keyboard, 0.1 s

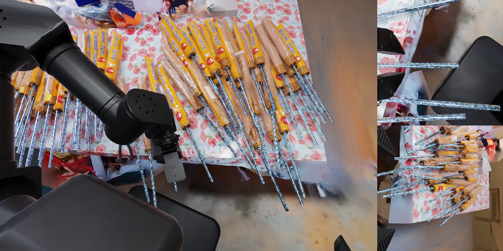R 393 514 -52, 2 59 81, 100 1 -4, 108. L -66 685 164, 1 100 0, -97 1 -24, 31. Camera 753, 0 92 39, 100 0 0

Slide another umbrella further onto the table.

L> w1
